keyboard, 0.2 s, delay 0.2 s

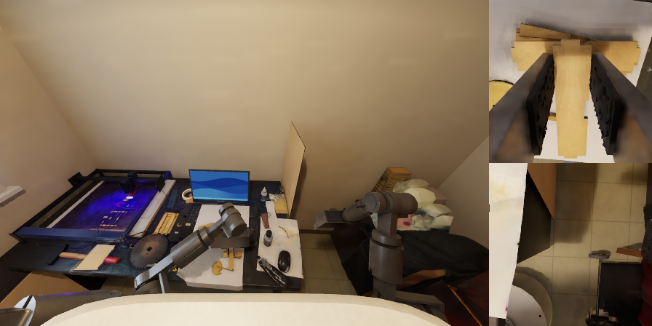R 367 647 410, 0 94 35, 100 0 -1, 94. L -65 784 366, 0 100 0, 100 0 4, 20. Base. Camera 828, 0 58 81, 100 0 0

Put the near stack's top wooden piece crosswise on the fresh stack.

L> d9 f5 w7 l1 x4
